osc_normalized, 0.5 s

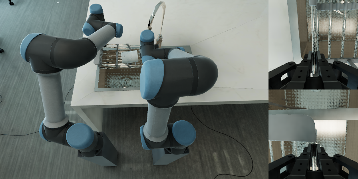R 501 -94 98, 13 0 -99, -99 1 -13, 7. L 691 193 107, 1 0 -100, -100 1 -1, 7. Camera -192 -20 989, 49 0 -87, -3 -100 -2

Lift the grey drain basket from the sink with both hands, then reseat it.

[0.001, 0.001, -0.185, 0.000, 0.000, 0.000, 1.00, 0.001, 0.000, -0.179, 0.000, 0.000, 0.000, 0.99]
